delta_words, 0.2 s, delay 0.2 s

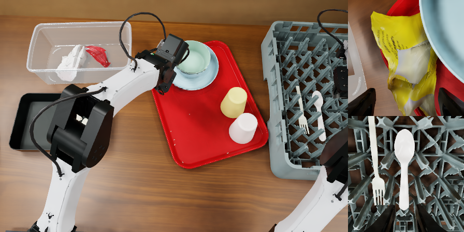R 438 659 354, 2 100 6, 100 -2 -6, 21. L -70 768 482, -20 84 51, 86 39 -31, 59. Camera 817, 0 91 41, 100 0 0

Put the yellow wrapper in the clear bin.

R right 0 close 1 L right 1 down 18 away 9 tipnear 1 cw 2 open 1
